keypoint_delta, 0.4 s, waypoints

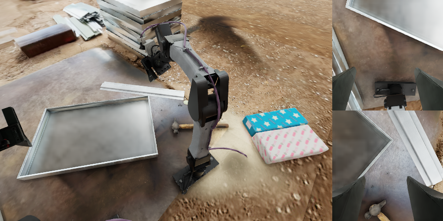R -55 475 606, -51 75 41, 63 0 78, 63. L -432 398 182, -26 88 39, 84 1 54, 87. Camera 714, 0 78 63, 100 0 0

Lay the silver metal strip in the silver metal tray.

R448606644473469444410463466
